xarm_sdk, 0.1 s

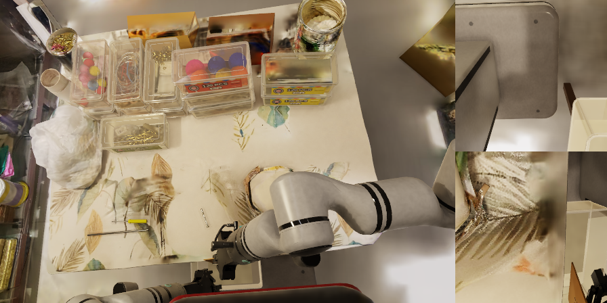R 123 74 78, -15 44 -89, -98 2 18, 1. L 54 97 -18, -3 -44 -90, 100 -2 -3, 2. Camera 156 -19 715, 28 8 -96, -9 -99 -11
right.set_servo_cartesian([123.2, 74.3, 78.4, 168.4, 25.4, -96.4])
right.set_gripper_position(16)
left.set_servo_cartesian([54.4, 96.9, -17.9, -178.2, 26.2, 89.9])
left.set_gripper_position(23)

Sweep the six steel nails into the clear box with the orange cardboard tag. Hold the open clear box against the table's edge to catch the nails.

right.set_servo_cartesian([144.9, 66.9, 90.8, 170.7, 25.6, -94.9])
right.set_gripper_position(0)
left.set_servo_cartesian([54.3, 96.8, -17.8, -178.2, 26.3, 89.9])
left.set_gripper_position(0)
